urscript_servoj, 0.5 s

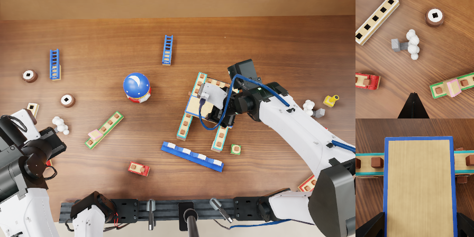R joints 18 91 58 -38 -22 -48, 303 -87 103, 17 44 -88, 93 -36 0, 63. L joints 32 49 46 -53 0 1, 195 377 189, 48 30 -82, 53 -85 0, 0. Camera 61 29 780, 30 -1 -95, -2 -100 0
servoj([0.3152, 1.5905, 1.0160, -0.6638, -0.3842, -0.8317]) # right
rq_move(81) # right
servoj([0.5668, 0.8536, 0.8110, -0.9213, -0.0057, 0.0156]) # left
rq_move(255) # left

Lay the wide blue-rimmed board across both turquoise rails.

servoj([0.3177, 1.5794, 0.9985, -0.6511, -0.4130, -0.8382]) # right
rq_move(195) # right
